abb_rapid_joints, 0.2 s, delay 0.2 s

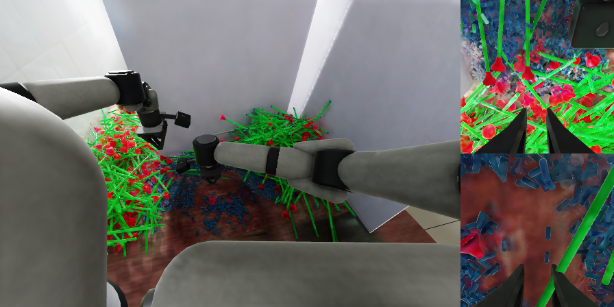R joints -41 -7 -71 -76 -38 65 -76, 463 125 48, 0 -1 -100, 99 12 0, 22. L joints -59 64 -60 -105 -4 37 -74, 496 285 185, -1 0 -100, -99 -13 1, 16. Torso joints 600. Base. Camera 61 59 594, 70 0 -72, 1 -100 0
T_ROB_R: MoveAbsJ [-40.5,-7.1,-71.1,-75.7,-37.7,64.5,-76.5], vmax, fine, tool0;
T_ROB_R: g_MoveTo 21.8;
T_ROB_L: MoveAbsJ [-59.0,63.6,-59.6,-105.0,-4.2,36.9,-73.6], vmax, fine, tool0;
T_ROB_L: g_MoveTo 15.9;
Set_torso [600.0];
Set_base [0.0,0.0,0.0];

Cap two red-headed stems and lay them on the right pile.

T_ROB_R: MoveAbsJ [-39.6,-8.2,-70.5,-73.5,-38.1,63.2,-75.7], vmax, fine, tool0;
T_ROB_R: g_MoveTo 22.6;
T_ROB_L: g_MoveTo 16.4;
Set_base [-0.2,-0.3,0.0];
